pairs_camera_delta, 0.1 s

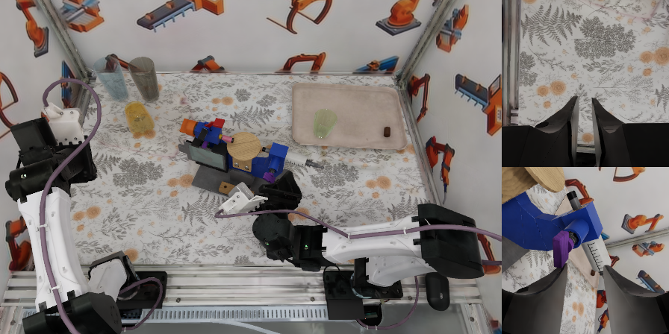R 76 30 837, -8 -82 56, 47 -53 -71, 39. L -386 1 823, -8 -24 97, 99 -9 6, 14. Camera 954, 2 -49 -87

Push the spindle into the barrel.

R: position x=+5 y=-9 z=+5 rotation rx=+3.7 ry=-2.3 rz=+8.8 grip=-1 | L: position x=+0 y=-5 z=-2 rotation rx=+1.4 ry=+0.0 rz=+1.2 grip=-1
